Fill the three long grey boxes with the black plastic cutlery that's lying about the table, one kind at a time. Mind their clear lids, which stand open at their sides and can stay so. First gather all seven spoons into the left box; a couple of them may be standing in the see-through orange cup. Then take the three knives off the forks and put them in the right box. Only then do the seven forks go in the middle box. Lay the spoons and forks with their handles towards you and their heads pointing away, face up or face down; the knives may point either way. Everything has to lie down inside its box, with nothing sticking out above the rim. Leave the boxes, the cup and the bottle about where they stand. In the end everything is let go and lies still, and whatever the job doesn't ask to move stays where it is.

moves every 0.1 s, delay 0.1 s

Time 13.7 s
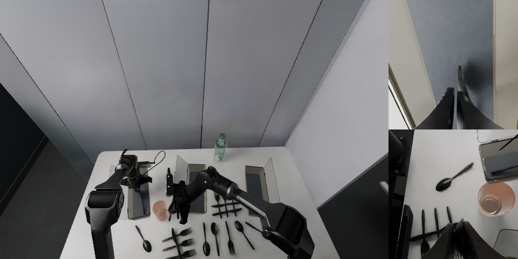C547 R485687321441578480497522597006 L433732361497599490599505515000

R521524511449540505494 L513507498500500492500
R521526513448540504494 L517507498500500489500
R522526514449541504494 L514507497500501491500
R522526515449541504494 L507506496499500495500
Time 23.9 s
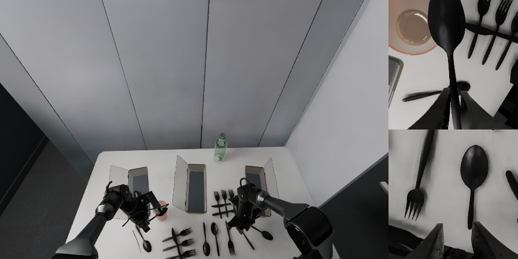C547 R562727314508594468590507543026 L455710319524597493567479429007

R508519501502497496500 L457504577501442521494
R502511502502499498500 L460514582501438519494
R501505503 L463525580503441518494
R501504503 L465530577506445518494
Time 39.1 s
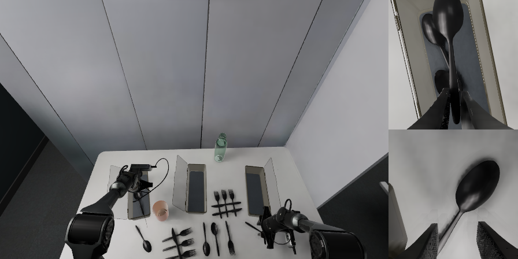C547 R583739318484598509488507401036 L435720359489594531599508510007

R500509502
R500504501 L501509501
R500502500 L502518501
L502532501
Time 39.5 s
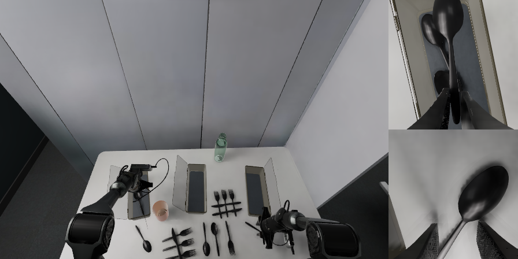C547 R583741319484598510488508401036 L435721360489594531599508510007

L503541499
R500501500500500500463 L503538497
R500501500500500500463 L503530497
R500501500500500500478 L503516497
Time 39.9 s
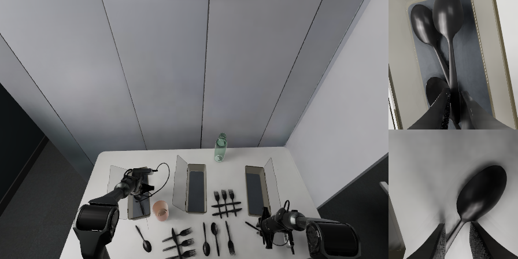C547 R583741319484598510488508401016 L435733360489594531599508511007

R500501499500500500492 L502508497
R500499499500499499493 L502504496499502501516
R500498499500499499493 L501503496499502501516
R500498499500500500495 L501503495498501501512
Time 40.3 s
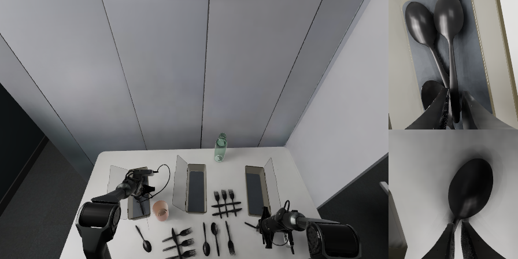C547 R582741319484598511488509401003 L435735361489594532599508512015

L501503495
L501503496
L501503496
L500502497
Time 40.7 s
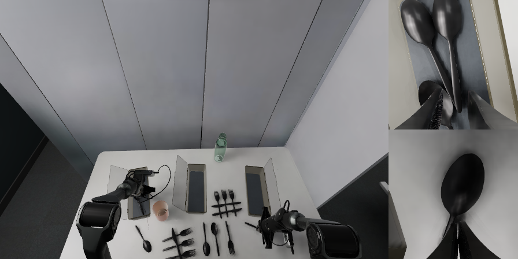C547 R582741319484598511488509401000 L436735361489594531599508510022

L499501498
hold
hold
hold
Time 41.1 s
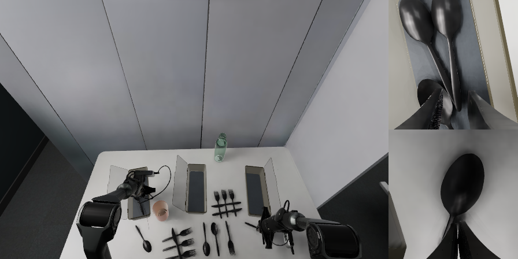C547 R582741319484598511488509401000 L436736360489594531599509510022

hold
hold
hold
R500495501
R499490501
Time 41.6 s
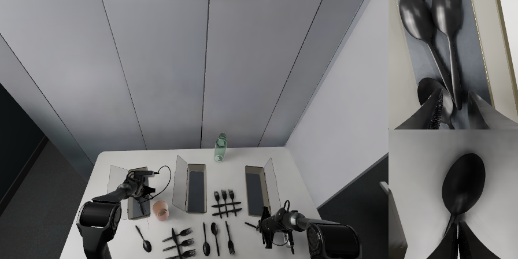C547 R583741319484598511488510401000 L435736360488595530599509510022

R498488502499501500526
R497489504499502500526
R496492507500502500517
R495495509
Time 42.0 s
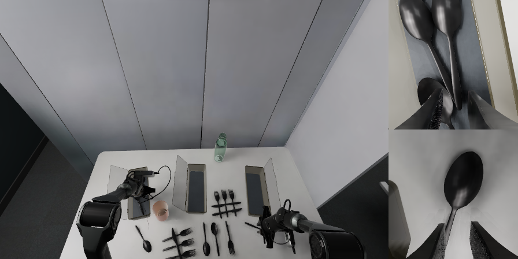C547 R583738319485598511488509401024 L435736360488595530599509510022

R495499509500502501500
R495502508
R496508506
R496512506
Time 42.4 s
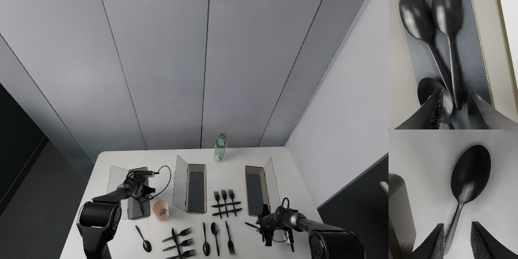C547 R582738320485598511488510401025 L435736360488595530599509510022

R498513506
R499512505
R500510502
R500508500
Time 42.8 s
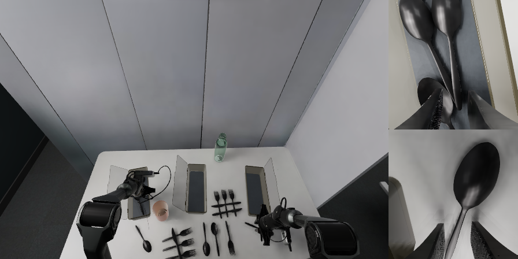C547 R581741322485598512487510401025 L435736360488595530599509510022

R499506499
R499504500
R500504499
R500504499
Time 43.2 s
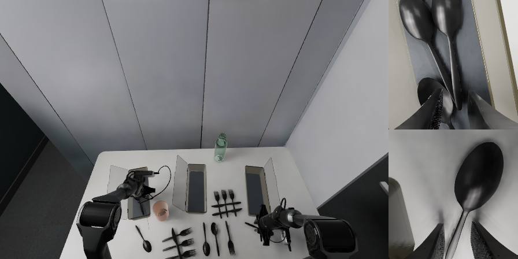C547 R581742322485598512488510401025 L435736360488595530599509510022

R500504499
R500504499
R500504499
R500504499
R501504499
R501504499
R500504499
R500504499
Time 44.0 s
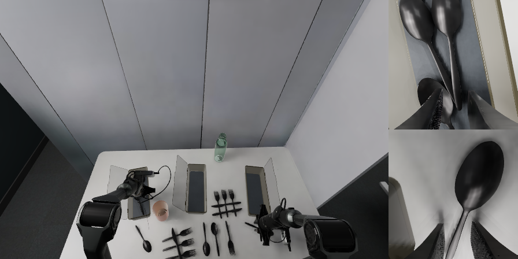C547 R581742322484598512487510401025 L436736360488595530599509510022

R501504499
R501502499499502500475
R501499499499502500475
R500497499499502500488
R500495499
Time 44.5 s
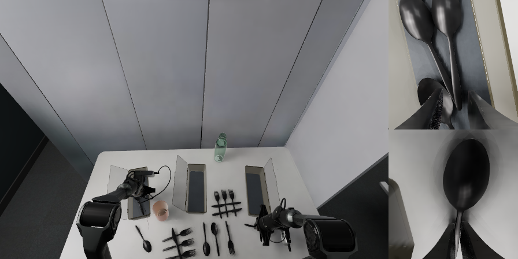C547 R581742322485598512487510401005 L436736360488595530599509510022

R500496500
R499497501
R498497501
R498497501
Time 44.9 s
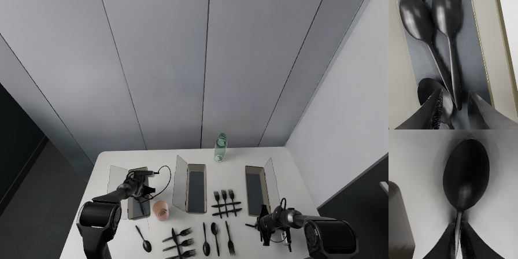C547 R581741322486598512486510401005 L436736360488595530599509510022

R498497501
R499498502
R499498502
R500499503
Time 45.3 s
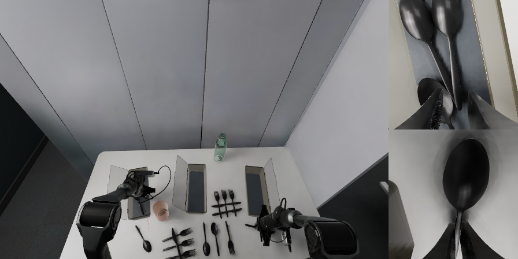C547 R581741321485598511485509401005 L436736360488595530599509510022

hold
hold
hold
hold
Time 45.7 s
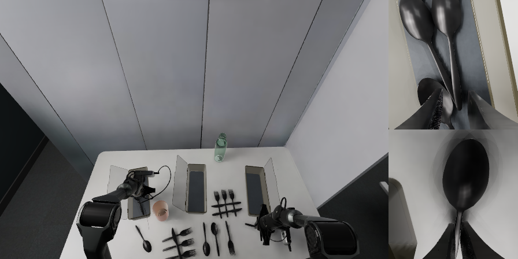C547 R581741322485598512485510402005 L436736360488595530599509510022

hold
R500488499 L500492500
R499476499 L500483500
R493467500502498502496 L505469498502503501500
R488464499503497502496 L510457498504505502500
R470463502508491506496 L527446493508512506500
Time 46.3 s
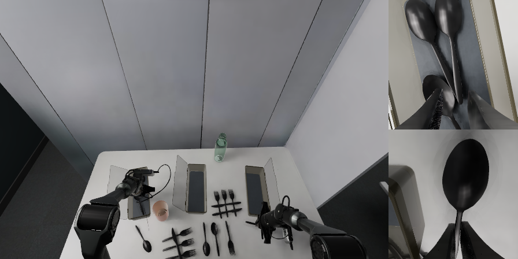C547 R580733322484598514486511402005 L436731359488594530599510509022

R456462506512488508496 L541440489512518510500
R453468515514483507496 L552437484517523512508
R455474525514481505496 L555438480519524512508
R460485535513477501496 L555444477520523509505
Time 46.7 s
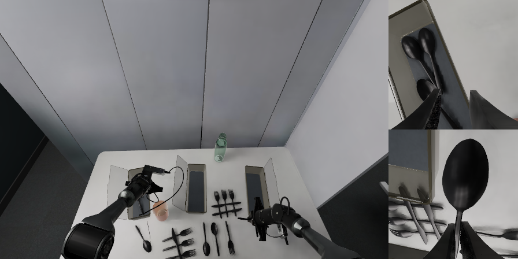C547 R567722325474594522500522403005 L450711357487588546597520489027

R462494542513474497496 L555449477520522506500
R460506537510472495496 L555465478516521503500
R457512528508471495496 L557477479513521501500
R459515513505473496496 L564496477508522500500
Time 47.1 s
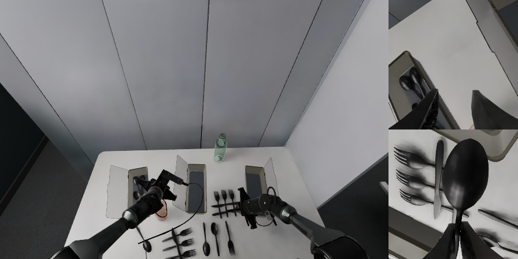C547 R554720335469592523529533410004 L470695352496575566590531469029

R462515503502476497496 L571509475505523499500
R476510500501485499496 L576521472501524498500
R488505501501493500496 L578530470499525498500
R496502502 L577534467497524498500
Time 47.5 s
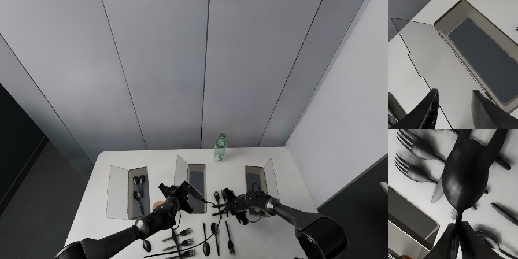C547 R544724336466593517551533421004 L493698345514572568579533449029

R498502502 L577535466496523498500
R499502503 L575532467496522497500
R499502503 L572530468496521496500
R499501503 L558523474497516495500
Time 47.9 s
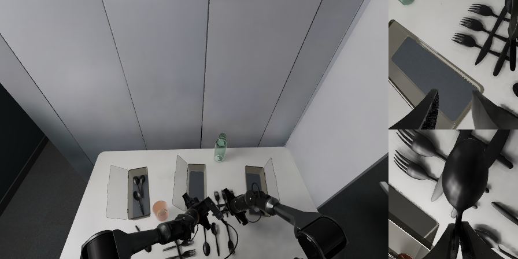C547 R544725336466593516552533421004 L518710335530575559563530429029

R499500503 L545517480497512496500
R500500502 L526508489498507497500
L514502494499504498500
L506500497
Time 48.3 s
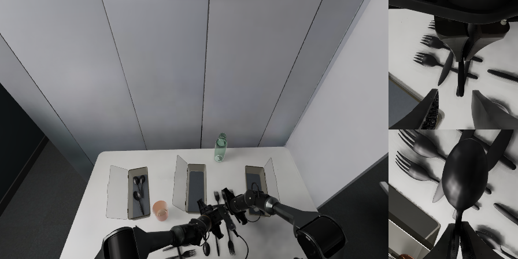C547 R543725337466592517552534421004 L531716330539575553555527421029

L504499498
L504499498
L504499498
L503499498
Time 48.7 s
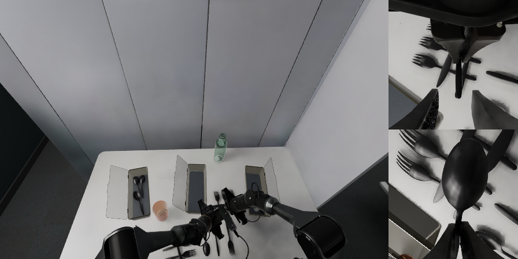C547 R543725337466592517552534421004 L531716330540575552554526420029

L502500499
hold
hold
hold
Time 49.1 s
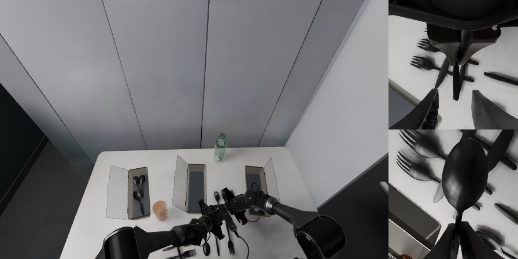C547 R543725337466592517552534421004 L532716329541575552554526420029

hold
L504508505499502500500
L508517511498504501500
L511521513498504501500
L510521515499503501500
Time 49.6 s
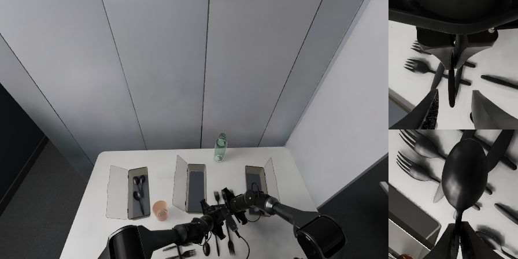C547 R543725337466592517552534421004 L535719330543576549552525418029

L506513511
L503505506
L500500504
L499499503
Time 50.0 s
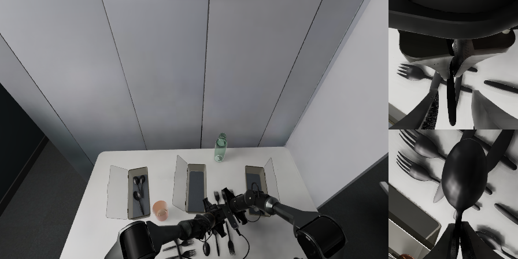C547 R543725337466592517552534421004 L537724333543576548549525416029

L498500503500499500471
L498500503500499500471
L498500502500499500484
L499500502
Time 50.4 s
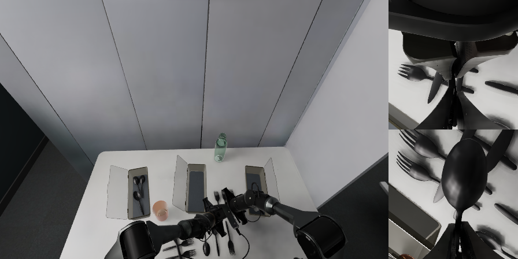C547 R543725337466592517552534421004 L537724333543576548549524417000

hold
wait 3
L500500500500500500526
L500500500500500500526
L499504501500500500518
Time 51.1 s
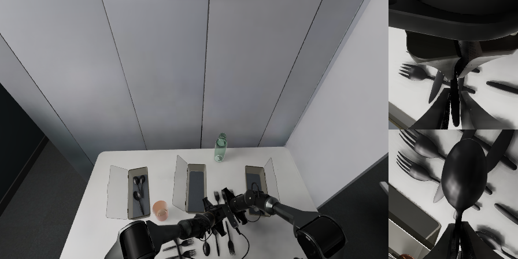C547 R543725337466592517552534421004 L536724334543576548550524417015

L499507503
L499509503
L499510502
L499507500
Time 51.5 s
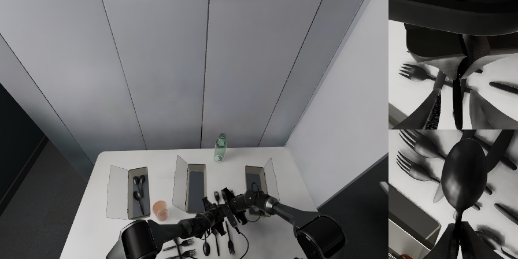C547 R543725337466592517552534421004 L536725335543576549550525417025

L499505499
L499503499
L498503499
L498503499500500501475
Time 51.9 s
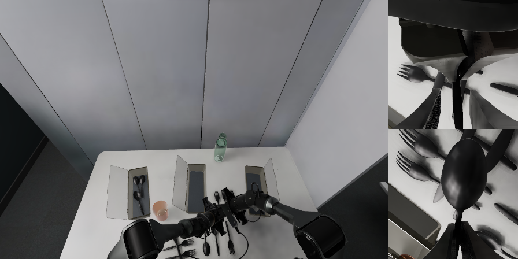C547 R543725337466592517552534421004 L537726335543576549550525417025

L498502498500500500475
L498502498500500500488
L498502499500500501493
L498501499500500501493
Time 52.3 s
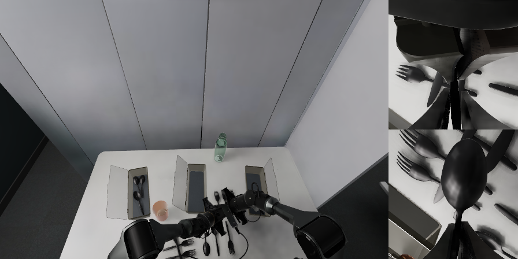C547 R543725337466592518551534421004 L537727335544576548550524417008

L499501499500500501493
hold
hold
hold
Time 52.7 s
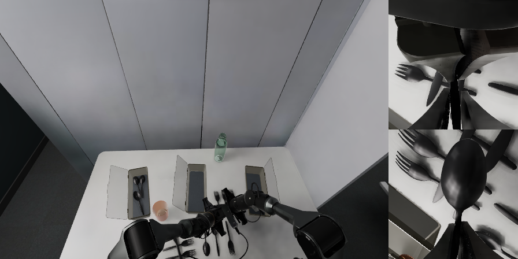C547 R543725337466592517551534421004 L537727335544576548550524417008

hold
R500500500500500500519
R500500500500500500519
R506490499501499499518
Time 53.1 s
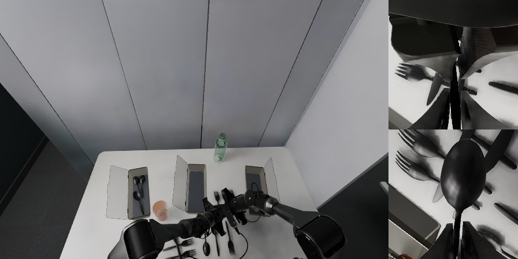C547 R543725337466592517552534421014 L537727335543576548549525417008

R512480499501499499506
R528475499506491494500
R540474500510484489500
R549478498516472483500
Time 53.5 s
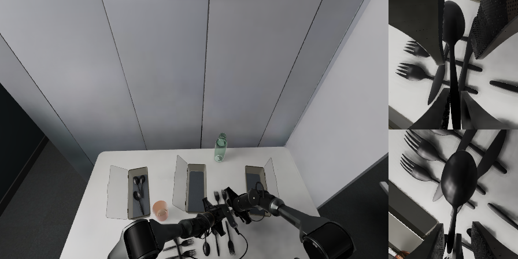C547 R548720336468593519556535425026 L536727335543576548549525417008

R554484492518464478500
R548488479517457475500 L492493504500496498493
R540490469516452473500 L484486508500493497493
R532493463515448472500 L469471515500487495493
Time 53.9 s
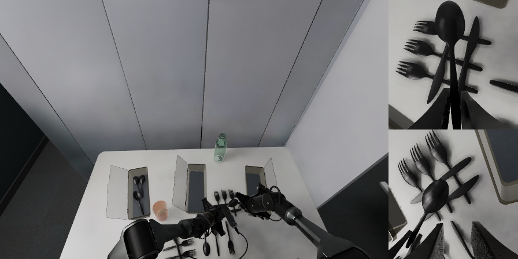C547 R563714333478594526587531461026 L535727335543576549551524418008

R529497462515446471500 L458458523501483493493
R519501471511455476500 L446449528501478491493
R511503479508464481500 L440446528502476490493
R505502490504479490500 L435448527501474489493
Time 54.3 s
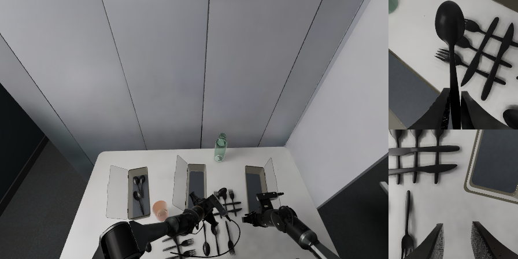C547 R572713323488594531598507517026 L522714341538573557568520430008

R503500496502490495500 L432451526501473489493
R501499499501496498500 L426461525499470488493
L422470523497468487493
L418483521494465486493
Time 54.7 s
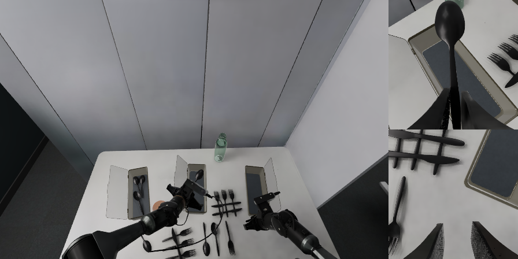C547 R573714321490594532596501529026 L499699349526568568590509456008

L417492519493463486493
L416504514491463487493
L417511510490463488493
L422522505488468492493
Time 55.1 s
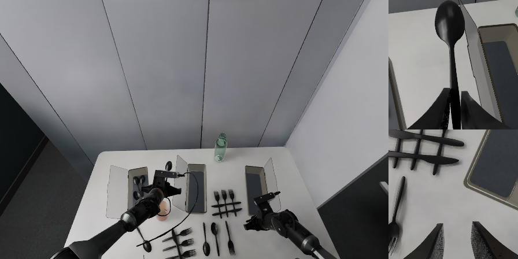C547 R573713321490594532595500530026 L470698355506571570600493498008

L427530502486473495493
L441539500485485502493
L452546498483495507493
L465553497482507511493
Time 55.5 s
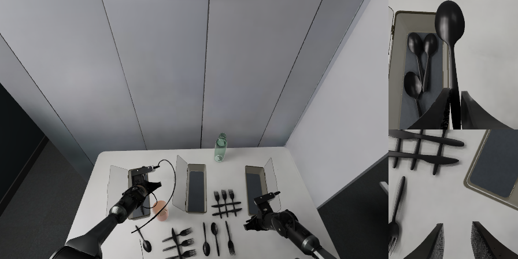C547 R573713321490594532595500530026 L447707354490581557595490530008

L472556498482514513493
L482555500487515510493
L490552502492513507493
L497539504497509503493
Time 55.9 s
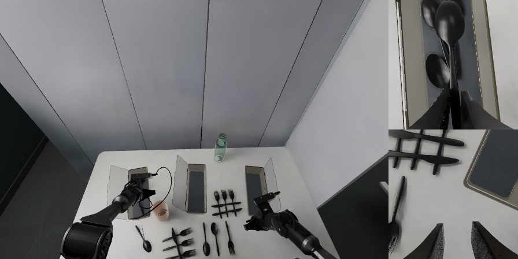C547 R573713321490594532595500530026 L438726352485590540598507520008

L500529504500506501493
L502514504502503499493
L502506504502502498493
L502502503502502499515
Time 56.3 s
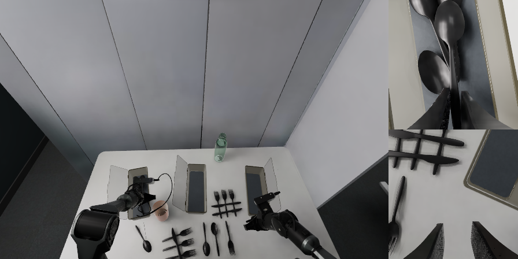C547 R573713321490594532595500530026 L437735352485591539598510515008

L502502502501501499515
L502501502501501499512
L502501502
L502501502
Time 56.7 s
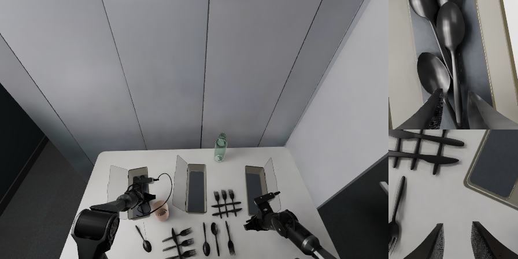C547 R573713321490594532595500530026 L437735353485591539598509515021

hold
hold
hold
hold
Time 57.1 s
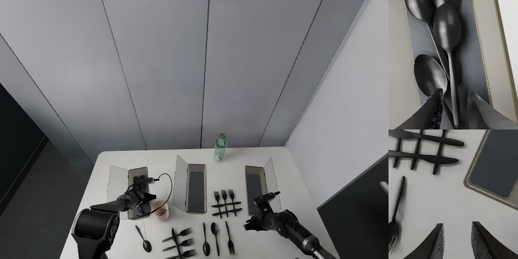C547 R573713321490594532595500530026 L437735353486591540599509514021

R504501495500499499500 L500493500
R507502490499498497500 L499487500
R510503486498497496500 L505471500
R512503485498496495500 L510457501502498499500
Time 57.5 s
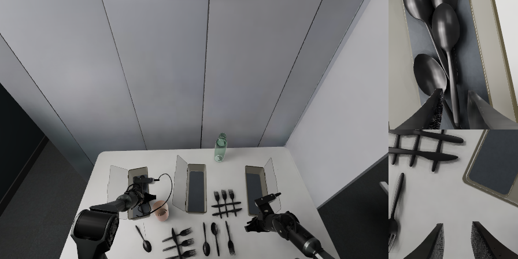C547 R574714319491594532595499531026 L437734353487591540599509513021

R508502489498497496500 L528444500505498496500
R504501494499498498500 L546438497506498493500
R502500499 L561436490507498490506
L567437484506498488506
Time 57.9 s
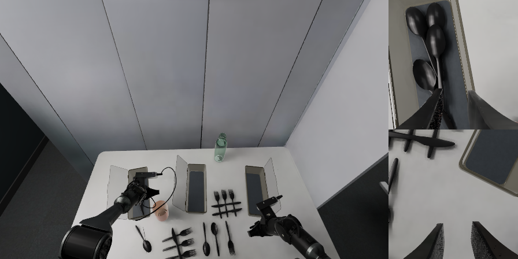C547 R577714316493595530594496533026 L446718353489589544599505514022

L571444476503498486500
L573449471501498485500
L574462466497498486500
L573473464494499487500
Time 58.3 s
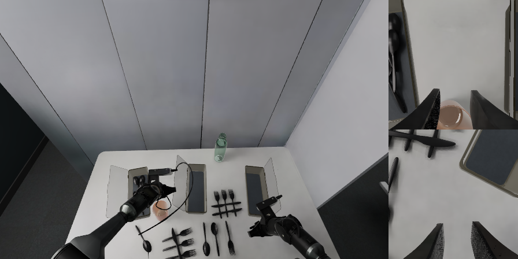C547 R577714316493595530594496535026 L470701347501588548599492513026

L569491460489499491500
L565505458486500495500
L562524452484500501500
L560536448483500505500
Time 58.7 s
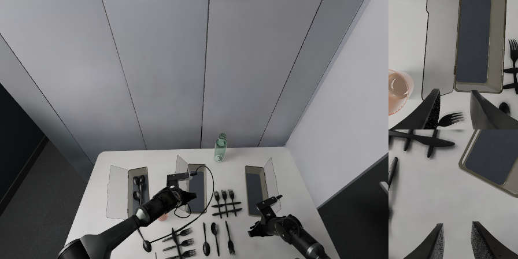C547 R577714316493595530594496534026 L493699335509592539598484513026

L559542447485500507500
L559543447486499507500
L559542447490499506500
L560540446492499505500
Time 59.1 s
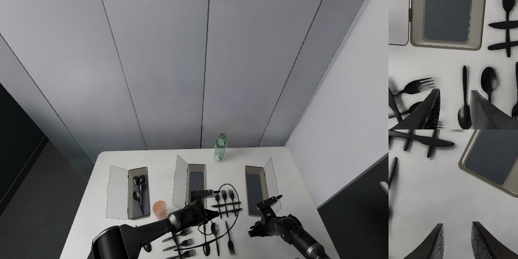C547 R577714316493595530594496534026 L513713320503597524599494513026

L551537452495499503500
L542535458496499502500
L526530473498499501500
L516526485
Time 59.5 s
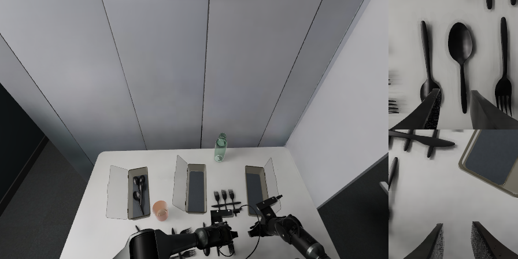C547 R577714316493595530594496534026 L529727305499598518599499512026

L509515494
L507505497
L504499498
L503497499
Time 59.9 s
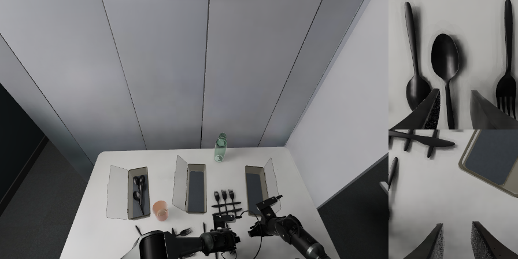C547 R577714316493595530594496534026 L531733303498598518599500513026

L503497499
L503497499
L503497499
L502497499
